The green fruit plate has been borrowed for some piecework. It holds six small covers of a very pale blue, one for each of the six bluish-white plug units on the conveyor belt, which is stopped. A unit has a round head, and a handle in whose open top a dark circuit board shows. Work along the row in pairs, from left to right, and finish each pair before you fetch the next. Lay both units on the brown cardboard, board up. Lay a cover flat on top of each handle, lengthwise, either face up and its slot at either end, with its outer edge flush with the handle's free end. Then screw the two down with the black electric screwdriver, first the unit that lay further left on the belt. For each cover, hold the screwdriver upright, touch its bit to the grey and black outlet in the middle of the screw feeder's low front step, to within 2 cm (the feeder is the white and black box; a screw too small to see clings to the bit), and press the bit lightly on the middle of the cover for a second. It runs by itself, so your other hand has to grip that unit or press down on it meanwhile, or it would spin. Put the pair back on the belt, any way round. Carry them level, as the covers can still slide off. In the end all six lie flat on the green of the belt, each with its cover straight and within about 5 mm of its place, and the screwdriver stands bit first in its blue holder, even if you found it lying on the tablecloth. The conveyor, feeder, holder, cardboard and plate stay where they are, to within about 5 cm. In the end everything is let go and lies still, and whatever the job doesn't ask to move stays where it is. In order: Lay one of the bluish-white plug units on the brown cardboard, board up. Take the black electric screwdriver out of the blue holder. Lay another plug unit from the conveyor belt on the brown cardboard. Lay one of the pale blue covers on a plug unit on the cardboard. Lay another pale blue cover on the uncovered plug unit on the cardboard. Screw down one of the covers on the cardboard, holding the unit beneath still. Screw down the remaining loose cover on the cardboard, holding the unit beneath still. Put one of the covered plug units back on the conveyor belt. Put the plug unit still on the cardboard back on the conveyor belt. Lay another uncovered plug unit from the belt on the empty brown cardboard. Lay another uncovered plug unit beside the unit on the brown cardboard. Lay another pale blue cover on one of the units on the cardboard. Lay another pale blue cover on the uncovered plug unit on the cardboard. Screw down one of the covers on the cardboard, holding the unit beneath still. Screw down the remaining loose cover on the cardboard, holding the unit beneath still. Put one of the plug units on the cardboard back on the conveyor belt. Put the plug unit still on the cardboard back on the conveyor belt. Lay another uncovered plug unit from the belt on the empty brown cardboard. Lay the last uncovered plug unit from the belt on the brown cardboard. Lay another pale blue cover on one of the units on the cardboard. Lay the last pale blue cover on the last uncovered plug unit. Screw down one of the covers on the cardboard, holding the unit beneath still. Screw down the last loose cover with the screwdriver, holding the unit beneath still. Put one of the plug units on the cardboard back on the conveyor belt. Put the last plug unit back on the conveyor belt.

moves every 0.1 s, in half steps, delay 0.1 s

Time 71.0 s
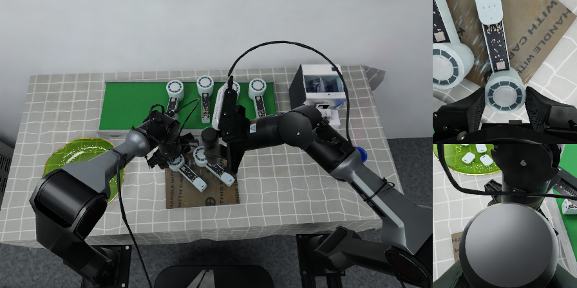C567 R496645311431571509510497599036 L472701323500600501420500440051

R460568464494478500490 L483546473484500509490
R481560479494488500490 L483548471483500511490
R491538484494492500490 L485548471483500511490
R493522484494494500490 L485546473484498509490
R495512484494496500490 L483546473484500509490
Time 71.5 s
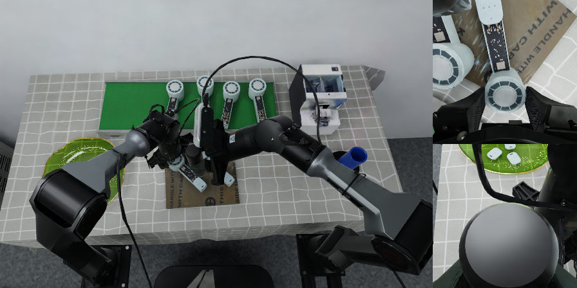C567 R489655307430571501499497600036 L472701323500600501420500440051

R495512484494496500490 L483548471483500511490
R497512482492496500490 L483548471483500511490
R497512480492494500490 L483548471484500509490
R497512480492494498490 L483548471484500509490
R497512482492494498490 L485546473484500509490
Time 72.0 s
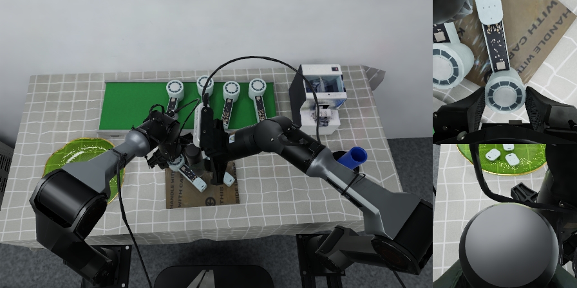C567 R489655307430571502500497600036 L472701323500600501420500440051

R497512482492494500490 L485546475484500509490
R497512480492494498490 L485546473484500509490
R497512482492494498490 L483548473483500511490
R497512482492496498490 L483548471483498511490
R497512482492496498490 L483548471484498509490
R497510482492496500490 L483548471482500509490
R497512482492494498490 L485546473484500509490
R499512482492496498490 L485546473484500509490
R499512482492496498490 L483548471483500511490
R497512482492496498490 L483548471483498511490
R497512482492496498490 L483548471484498509490
R499510482492496500490 L483548471484500509490
R499510482492496500490 L483546473483500511490
R499512484492496498490 L485546475484500509490
R499510482492496498490 L485546473484500509490
R499510482492496500490 L483548471483500511490
R499510484492496500490 L483548471483498511490
R495516476492496498490 L483548471484498509490
R493522470492496498490 L483548471484500509490
R493528470492496500490 L483546473484500509490
R495530474492496500490 L485546473484500509490
R497520478494496500490 L485546473484500509490
R495512480494496500490 L485546473484500509490
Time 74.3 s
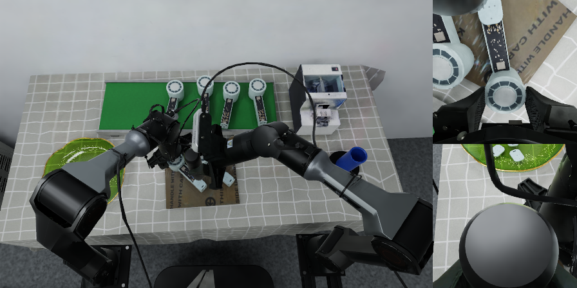C567 R488658306430572501499498600036 L472701323500600501420500440051

R497508480494494500490 L485546473484498509490
R497508480494494500490 L483546473484498509490
R499508480494496500490 L483548471483500511490
R499508480494496500490 L483548471483500511490
R499508480494496500490 L483546473484498509490
R499506480494494500490 L483546473484500509490
